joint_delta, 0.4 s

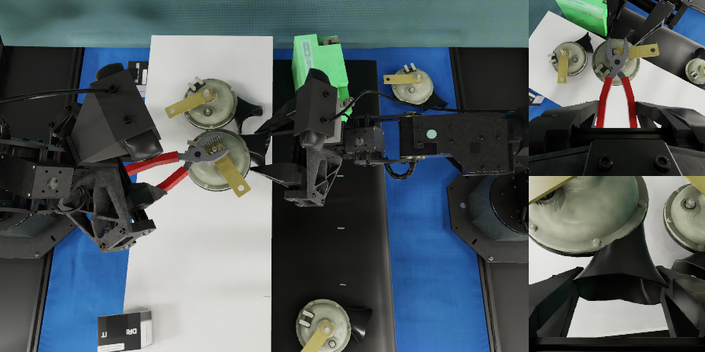R joints -2 -10 27 -13 14 15, 31 6 269, 10 86 -50, 99 -11 1, 48. L joints -17 -18 4 20 83 -44, -29 133 348, 24 -43 -87, -88 -48 0, 46. Camera -166 -4 811, 28 0 -96, 1 -100 0

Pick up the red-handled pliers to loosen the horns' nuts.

R500500500500500500456 L513630269386709531498
